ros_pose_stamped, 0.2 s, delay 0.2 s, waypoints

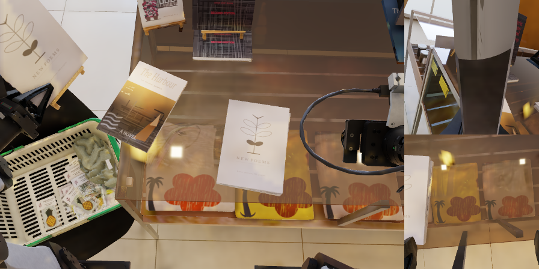R 241 -304 216, 47 -2 -88, -1 -100 2, 97. L 344 297 165, 84 -53 -10, -46 -80 38, 12. Camera 6 -12 792, 37 0 -93, 3 -100 1
right_pose: {position: {x: 0.2406, y: -0.3039, z: 0.2161}, orientation: {x: 0.971, y: -0.004, z: 0.240, w: 0.009}}
right_gripper: {position: 0.0971}
left_pose: {position: {x: 0.3440, y: 0.2970, z: 0.1649}, orientation: {x: 0.738, y: -0.064, z: 0.596, w: 0.309}}
left_gripper: {position: 0.0121}

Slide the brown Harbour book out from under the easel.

right_pose: {position: {x: 0.2425, y: -0.3050, z: 0.2173}, orientation: {x: 0.969, y: -0.004, z: 0.245, w: 0.013}}
right_gripper: {position: 0.0982}
left_pose: {position: {x: 0.3336, y: 0.2489, z: 0.1617}, orientation: {x: 0.735, y: -0.111, z: 0.571, w: 0.349}}
left_gripper: {position: 0.0053}
